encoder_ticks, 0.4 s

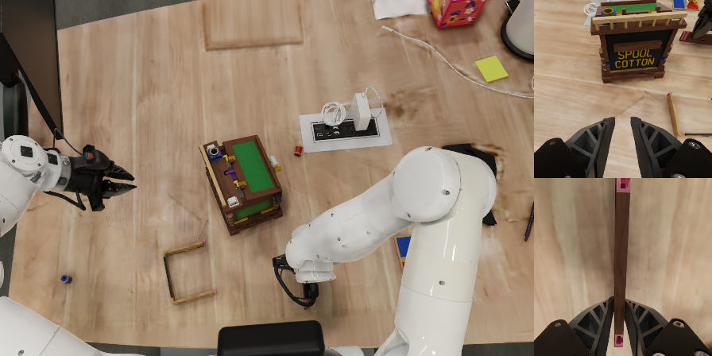R joints -152 78 119 -125 -5 13 32, 295 -92 41, 18 0 -98, 0 100 0, 9. L joints 139 43 -97 -76 -83 -18 -58, 457 289 190, 13 -63 -76, -98 -20 0, 17. Camera 16 -1 1169, 40 -2 -91, -7 -100 -1
313,2932,3401,623,1990,2202,2410,9,3629,2533,944,1179,1102,1849,1385,17

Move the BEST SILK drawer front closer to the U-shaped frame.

304,2934,3398,629,1985,2204,2409,0,3629,2533,944,1179,1102,1849,1385,17
